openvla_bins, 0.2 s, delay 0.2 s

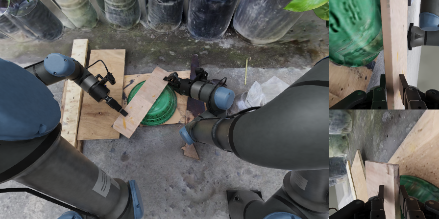R 12 -143 710, -68 -35 65, 40 57 72, 23. L -182 20 655, 73 67 16, 28 -8 -96, 20. Camera 704, -1 -31 -95

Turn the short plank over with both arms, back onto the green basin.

128 123 111 136 117 131 0 128 122 111 106 153 120 1
